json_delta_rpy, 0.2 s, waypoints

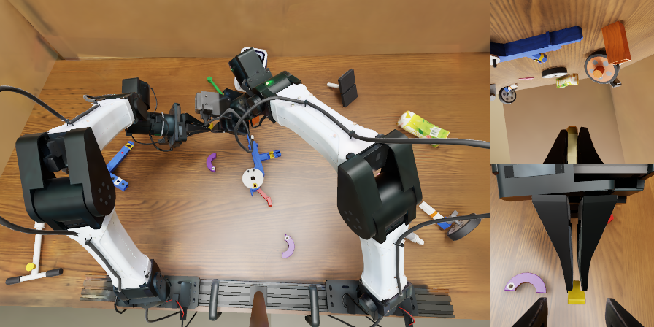R 398 120 158, 9 69 -71, 97 8 21, 39. L 403 153 124, 17 -86 -49, 98 9 18, 6. Camera 42 6 748, 38 5 -92, 2 -100 -5

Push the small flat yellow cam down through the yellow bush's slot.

{"right": {"position": {"x": 2.5, "y": 5.3, "z": -9.7}, "rotation": {"roll": -0.3, "pitch": 0.3, "yaw": -0.4}}, "left": {"grip": 0.00}}
